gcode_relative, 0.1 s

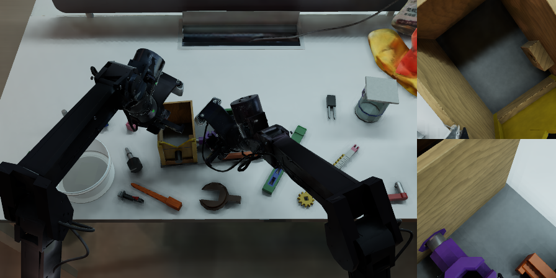R 478 18 52, 42 55 -72, 81 -59 1, 28. L 463 149 117, 24 -12 -96, -44 -90 0, 0. Camera -4 -5 852, 51 4 -86, 6 -100 0

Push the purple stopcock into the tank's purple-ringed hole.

T1 G91 G1 X-0.2 Y1.9 Z0.1 A0.0 B0.0 C0.0 S0.0
